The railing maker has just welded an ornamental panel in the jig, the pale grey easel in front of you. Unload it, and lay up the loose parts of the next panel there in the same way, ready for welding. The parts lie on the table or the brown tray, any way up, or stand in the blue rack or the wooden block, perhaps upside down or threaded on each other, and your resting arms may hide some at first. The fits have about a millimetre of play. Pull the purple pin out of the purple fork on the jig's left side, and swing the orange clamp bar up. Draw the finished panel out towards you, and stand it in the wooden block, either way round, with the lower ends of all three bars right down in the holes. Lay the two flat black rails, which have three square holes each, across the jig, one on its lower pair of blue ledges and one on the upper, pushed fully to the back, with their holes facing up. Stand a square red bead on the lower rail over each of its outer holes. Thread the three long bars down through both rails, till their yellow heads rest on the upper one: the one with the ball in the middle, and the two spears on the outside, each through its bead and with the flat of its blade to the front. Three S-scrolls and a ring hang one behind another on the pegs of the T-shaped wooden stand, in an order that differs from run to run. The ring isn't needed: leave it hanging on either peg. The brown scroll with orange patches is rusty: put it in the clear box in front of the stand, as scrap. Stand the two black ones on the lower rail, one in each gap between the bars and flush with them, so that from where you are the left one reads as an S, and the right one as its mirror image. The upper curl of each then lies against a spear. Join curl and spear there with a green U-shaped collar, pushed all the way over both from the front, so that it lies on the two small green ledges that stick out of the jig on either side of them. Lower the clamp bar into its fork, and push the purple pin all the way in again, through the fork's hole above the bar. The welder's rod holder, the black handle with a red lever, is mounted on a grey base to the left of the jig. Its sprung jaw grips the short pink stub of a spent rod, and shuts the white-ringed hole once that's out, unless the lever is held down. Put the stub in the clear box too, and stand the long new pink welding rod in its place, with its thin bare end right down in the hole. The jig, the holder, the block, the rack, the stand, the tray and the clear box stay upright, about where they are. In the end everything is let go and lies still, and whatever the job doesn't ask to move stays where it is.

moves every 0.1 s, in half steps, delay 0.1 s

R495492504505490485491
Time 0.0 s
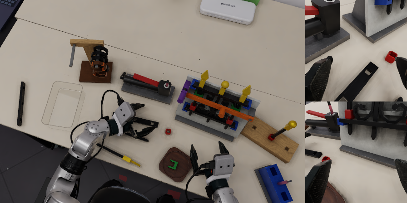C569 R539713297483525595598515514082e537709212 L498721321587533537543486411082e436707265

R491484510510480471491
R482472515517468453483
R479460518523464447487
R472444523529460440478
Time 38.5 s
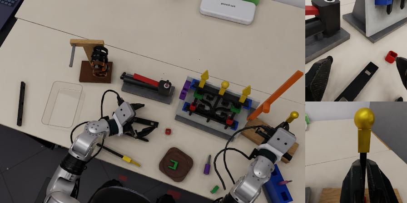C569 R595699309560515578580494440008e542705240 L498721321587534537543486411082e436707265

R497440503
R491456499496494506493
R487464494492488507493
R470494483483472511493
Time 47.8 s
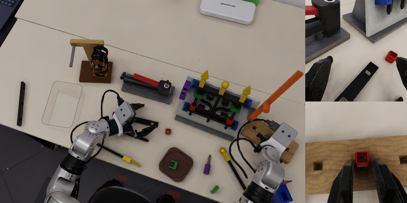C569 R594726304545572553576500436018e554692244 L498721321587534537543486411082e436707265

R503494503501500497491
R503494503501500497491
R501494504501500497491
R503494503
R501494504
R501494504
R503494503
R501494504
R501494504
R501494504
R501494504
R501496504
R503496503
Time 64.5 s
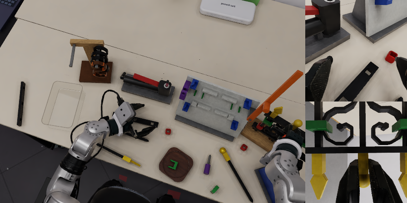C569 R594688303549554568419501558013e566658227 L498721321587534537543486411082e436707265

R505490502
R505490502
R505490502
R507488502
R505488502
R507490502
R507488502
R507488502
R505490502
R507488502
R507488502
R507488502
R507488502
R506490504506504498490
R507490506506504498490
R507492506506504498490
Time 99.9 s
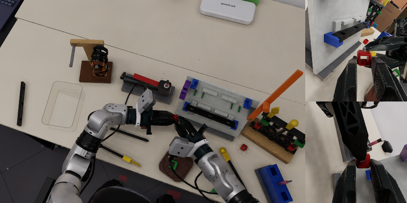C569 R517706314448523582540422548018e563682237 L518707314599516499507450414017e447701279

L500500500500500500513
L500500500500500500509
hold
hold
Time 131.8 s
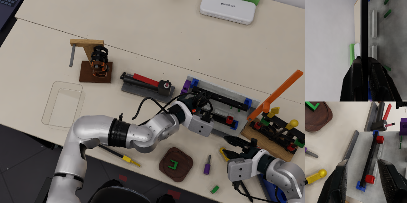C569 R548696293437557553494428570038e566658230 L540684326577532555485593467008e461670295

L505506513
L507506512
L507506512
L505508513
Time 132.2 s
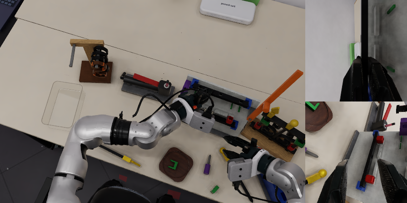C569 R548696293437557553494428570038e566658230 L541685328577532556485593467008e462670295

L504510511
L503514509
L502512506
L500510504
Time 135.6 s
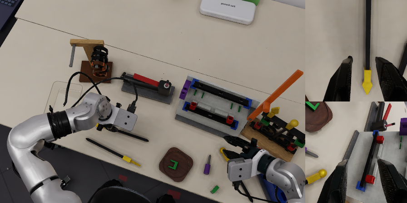C569 R548696293437557553494428570038e566658230 L471722313523597494467502406030e428663289

L491508493494498500500
L493506494
L493506494
L493506494
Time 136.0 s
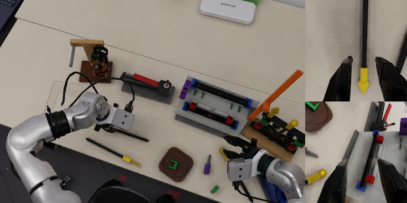C569 R548696293437557553494428570038e566658230 L471722313523597493467502406030e427664289

L493506494
L493506494
L493506494
L493506494
L493506494
L496504495
L497502497
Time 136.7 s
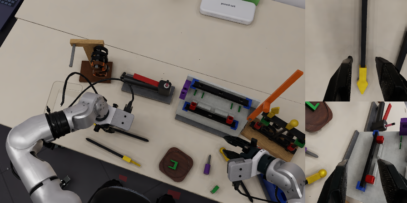C569 R548696293437557553494428570038e566658230 L471722312523597492467500405030e427664289

hold
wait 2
L504518499
L506530500
L507528502503500501500
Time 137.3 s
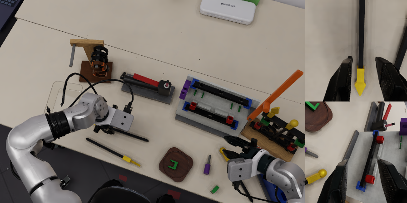C569 R548696293437557553494428570038e566658230 L471725311523597490468498405030e427665289

L506522504
L505520502
L503520503
L503518503
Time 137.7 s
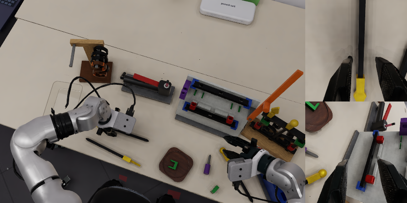C569 R548696293437557553494428570038e566658230 L472729311523597490468498405030e429667290

L503512503
L505512502
L505514502
L505516502
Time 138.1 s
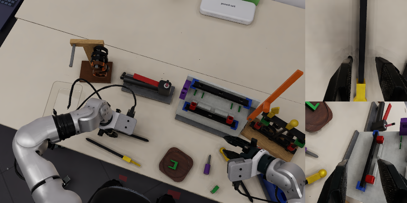C569 R548696293437557553494428570038e566658230 L472731311523597491468498405030e429669290

L503508503
L501502504
L499500503502502499470
L499500503502502499470
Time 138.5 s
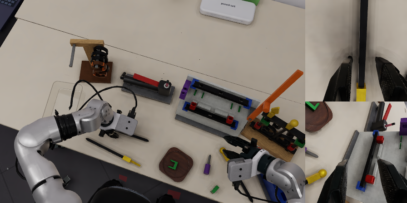C569 R548696293437557553494428570038e566658230 L473732311523597491468498405016e429669290

L499500503503502501485
L499500503503500501494
L499500503503500501494
L500500504503500501494
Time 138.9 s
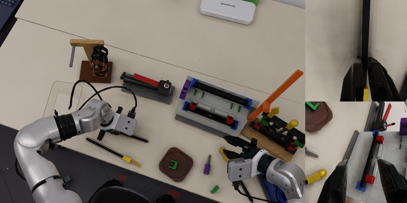C569 R548696293437557553494428570038e566658230 L473732311523597491468499405007e429669290

L500500504
L500500504
hold
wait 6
L499478503
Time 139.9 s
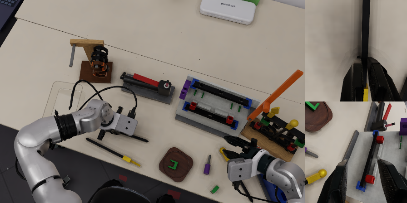C569 R548696293437557553494428570038e566658230 L473732311523597491467499405007e429669290

L501456502
L516438496494500489494
L531432491486498480494
R482492509511498494500 L548420486479494467494
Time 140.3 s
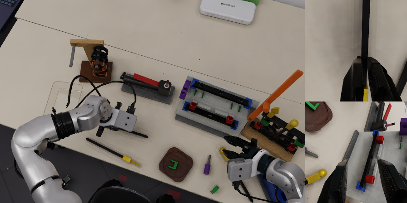C569 R548696293437557553494428570038e566658230 L474724312526596492470500405007e429666290

R465486520523496487500 L565408485477494460494
R436480530541488478500 L577390484471492451494
R417474539555484475500 L586376483467490444494
R402472536568476475493 L590366484465488440494
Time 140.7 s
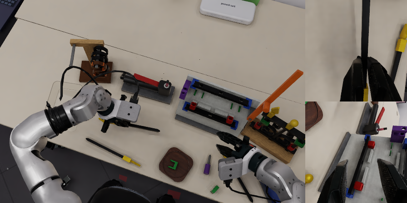C569 R540694298439550561485417554038e566657228 L485707311549585481475493404007e430663290

R397468532577472478493 L591362486467488440494
R402470523584470486494 L586364485468490442494
R406472518586468491500 L584366484468490442494
R420476515590468495500 L572380486470490449494
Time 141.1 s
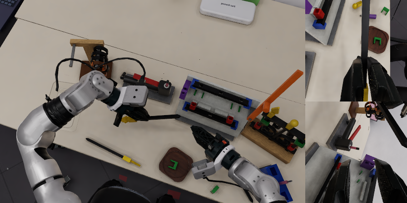C569 R523690302432525568474404509030e566660231 L501686309575560473479483404007e434662292

R429478516592470496500 L562392488474492454494
R443482513592474496500 L535428491485496471494
R455482510594478495500e481580546 L516458492494500483494
R469484507595484492500e474578539 L504478494499502492494
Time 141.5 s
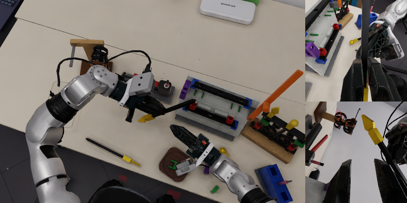C569 R511689305421490560478413456030e564671240 L508675308586543472481477405007e437662294

R474484503595486491500 L504484492500504494494
R484480502593490487500 L504486492498504494494
R489486498588492484500 L504486492498504494494
R496490495579496483500 L504486492498504494494
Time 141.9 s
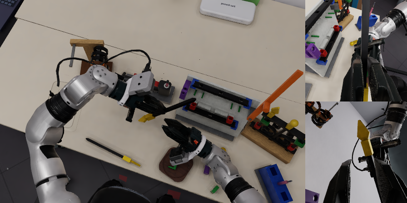C569 R507687306416465542480448417030e558683247 L509674309586543473481477405007e437662294

R497492492571498484500 L504486492500504494494
R500494494545498490500 L503486490500506494494
R499496496521498494500 L504486492500504496494
R498496494508498497500 L502488495
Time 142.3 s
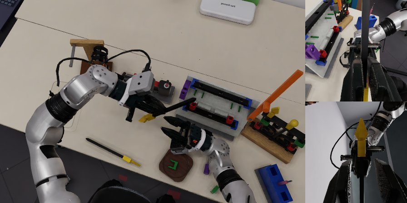C569 R507686306414460531478475406030e553687251 L509674308586542472480476405007e437662294

R493496494 L502490495
R492496495 L502492495
R492496495 L502492495
R492494495 L502492495
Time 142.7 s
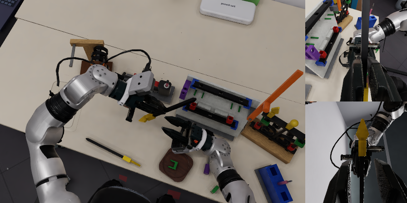C569 R507686306414459530478476405030e553687251 L509674308586542472480477405007e437662294

R492496495 L502492495
R492496495 L501492497
R494496496 L499494498
R494496496 L499496498
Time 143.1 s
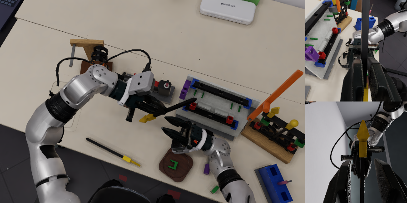C569 R507686305414459530478476405030e553687251 L509673308587541471480476405007e437662294

R492496496
R492496496
R492496496
R480490499
R468486501504494499500
R463484503
R463484505
R473490502
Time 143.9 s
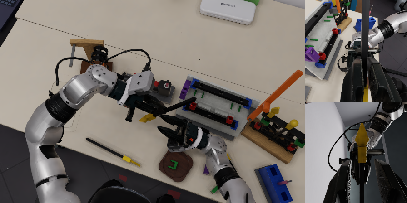C569 R503685306413459529479476405030e552687253 L509673308587541471480477405008e437662294

R477490500
R477490502501496497500
R475488501
R480492499
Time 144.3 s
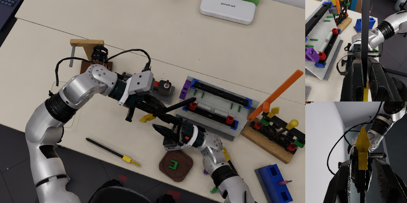C569 R500683307413460529479477405030e551687254 L509673308587541471480477405008e437662294

R480492499
R479490501
R481490501
R485494499
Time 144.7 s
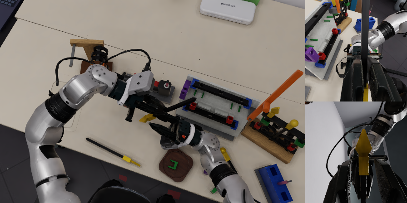C569 R498683308413460529480476405030e551686254 L509673308587541471479477405008e437662294

R488494496
R490496497502498499476
R494496496502498499476
R495496498502498499488
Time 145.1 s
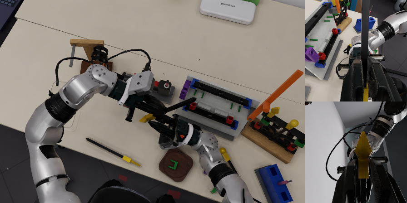C569 R497683308413460528480476405013e551686255 L509673308587541471480477405008e437662294

R495496498502498499494
R495496498502498499494
R495496498502498499494
R495496498
R495496498
R495496498
R495496498
R497496497 L502500499500500500514
R497496499 L503500501500500500513
R497496499 L486494507500500500509
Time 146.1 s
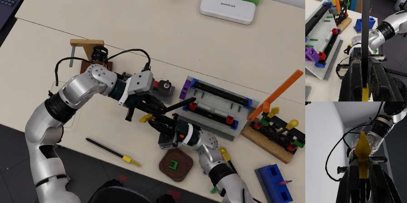C569 R497682308413460528480476405013e551686255 L509672308587541471479477405018e437661293

L467488514
L461482521497498499500
L463482522492496495500
R534490489494502513490 L490484519475494484500
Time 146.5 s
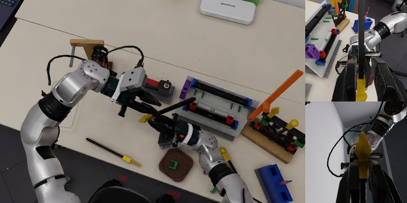C569 R497682308413460528481476405013e552686253 L503669309587537469477475406019e436661293

R569480479488504526490 L511486517459490477500
R600466465481506546490 L527484522443486468500
R610458457478506555490 L530482529436484466500
R613454454471508571490 L544492537430482466500
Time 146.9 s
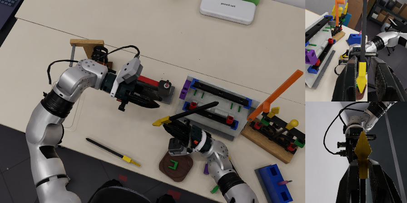C569 R512679303423448537482463409013e557686245 L507667313594513468478452415019e439666294

R609452453468508580490 L554502542426480468500
R582454463464506588490 L569520530425482470500
R563456475464506588490 L578532516426486474500
R537452495464504588490 L572532503435492479500
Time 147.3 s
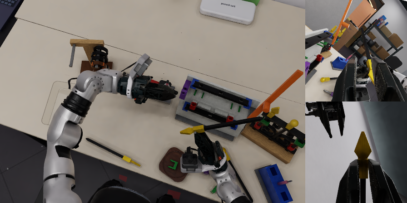C569 R528673296457428554502439420013e561687234 L520670317596483479473423442019e447675294

R526450512462502587490 L559528504443492485500
R514440531462500589490 L531516503467494493500
R510436545462498589490e470542528 L513504500486498497500
R511426564464494588490e454544566
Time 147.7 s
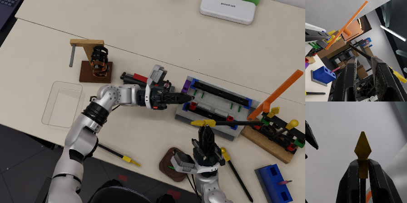C569 R531663301497430571536433435013e558690236 L527673318595472488469413461019e454682293

R518416577465494585490 L502502495
R530412591465492583490 L502502495e511508496
R543422599460492583490 L504502494e511508496
R574442603458494584490 L504506494
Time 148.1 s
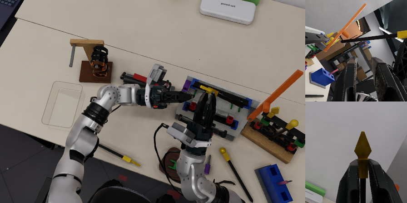C569 R533644316524449583571451449013e547690253 L527672317595470488468414462019e454683293

R598460604455494585490 L500508496
R624492586458496582490 L504508492
R633516570458498577490 L504508492
R622538548464500564490 L505506492
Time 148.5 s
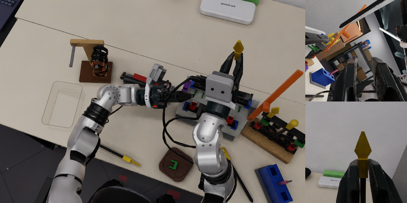C569 R552637332539486591589481459013e540676267 L527673318595470489469413461019e455683292

R606540533471500553490 L505506490
R563546515482498532490 L505506490
R527542503491498516490 L505504490
R500522500 L505504490
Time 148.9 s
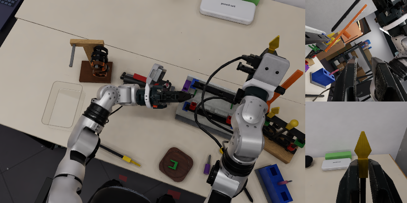C569 R567645335541509591591499459013e543669267 L527673318595471489469413461019e455683292

R494504500 L504504492
R490496502 L505504490
R490496502 L505504490
R490496502 L505504490
R490496502 L505504490
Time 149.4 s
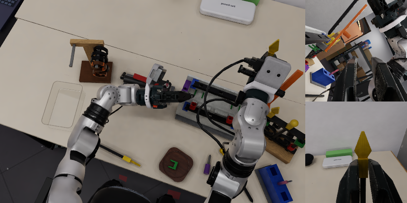C569 R567646335541510591591500459013e543670267 L527673318595471489469413461019e455683292

R490496502 L505504490
R492498503 L504504492
R494498502 L503504490
R494498502 L503504490
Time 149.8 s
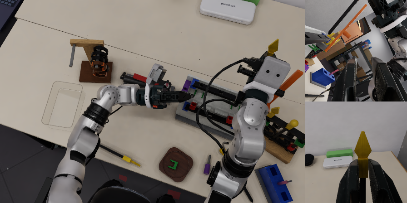C569 R567646335541509591591500459013e543670267 L527673318595471489469413461019e455683292

R494500502 L505504490
R496498501 L505504492
R494498502 L505504492
R494500502 L505504492
R496498501 L505504490
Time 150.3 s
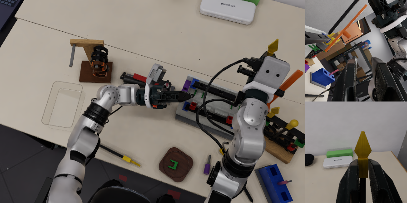C569 R567646335541509591591500459013e543670267 L527673318595471489469413462019e455683292

R494498502 L505504490
R494500502 L505504490
R496498501 L505504490
R494498502 L505504490
R494500502 L505504490
R496500501 L505504490
R494498502 L504504492
R496498501 L504504492
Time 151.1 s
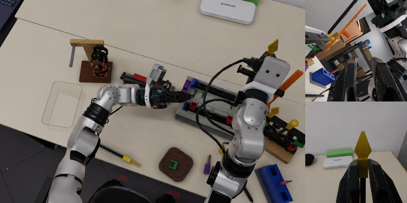C569 R567646335541509591591500459013e543671267 L527673318595471489469413461019e455683292

R496500501 L504504492
R494498502 L504504492
R494498502500496496490 L504504494
R492500501503494497490 L504504494
R489504500503496497490 L504504494
R490506497 L504502494
R491508499 L504504492
R495510498 L504504492
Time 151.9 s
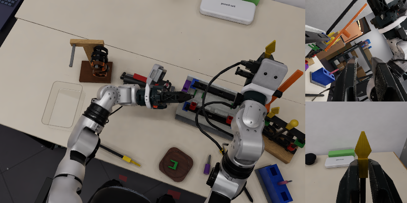C569 R566648334539508592592500461013e543673266 L527673318595471489469413461019e455683292

R494512496 L504502494
R494508496 L504504494
R494512496 L502504495
R495516498 L504502494
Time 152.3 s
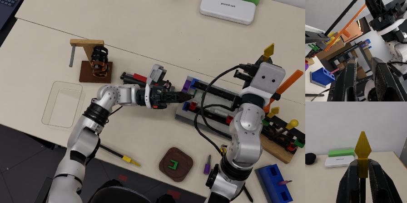C569 R565649334539507592592500461012e543675266 L527673318595471489469413461019e455683292

R495514498 L504504494
R493516498 L504504494
R493522498 L504502494
R493520498 L504502494
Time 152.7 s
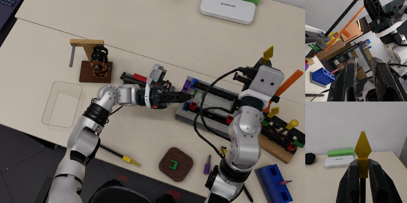C569 R565652333539508592592500461013e543677265 L527673318595471489469413461019e455683292

R492510496 L504502494
R492512496 L504502494
R493512498 L504502494
R493512498 L502502495
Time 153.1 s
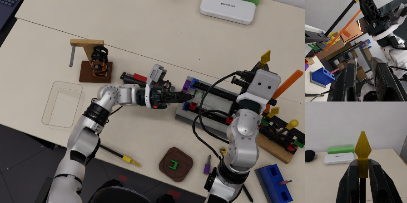C569 R565654332539508592592500461013e543680264 L527673318595471488469413461019e455683292

R492512496e509510490 L502502495
R493512498e509508490
R491512499
R492510496
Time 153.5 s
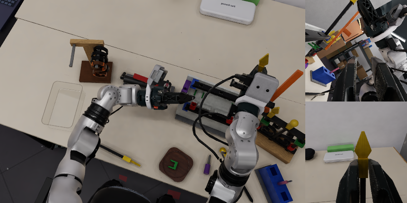C569 R565656331539508592592500461013e544682263 L527673317595472488470413461019e455683292

R493510498
R491514499
R491514499
R493514498
